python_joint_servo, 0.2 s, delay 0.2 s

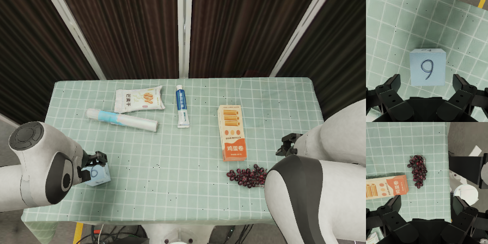R joints -1 -40 -1 -154 1 114 46, 331 -258 306, -1 2 -100, -100 4 1, 85. L joints 9 -12 0 -166 -1 154 125, 340 308 109, 0 -2 -100, -37 93 -1, 85. Camera 209 -21 874, 39 3 -92, 7 -100 0
right.servo_j([-0.017, -0.696, -0.019, -2.684, 0.010, 1.982, 0.795])
right.gripper.move(0.085)
left.servo_j([0.163, -0.210, 0.007, -2.898, -0.024, 2.683, 2.173])
left.gripper.move(0.085)

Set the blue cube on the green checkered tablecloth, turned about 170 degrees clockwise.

left.servo_j([0.171, -0.304, -0.003, -2.934, 0.001, 2.632, 2.148])
